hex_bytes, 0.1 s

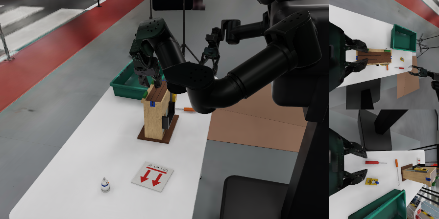R 224 771 1537, -26 77 -59, -92 0 40, 46. L -50 595 1108, 12 87 48, 97 -1 -22, 24. Camera 837, 0 54 84, 100 0 0

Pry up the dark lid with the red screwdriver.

80080080080080080083B8478188038027C07FF7DC
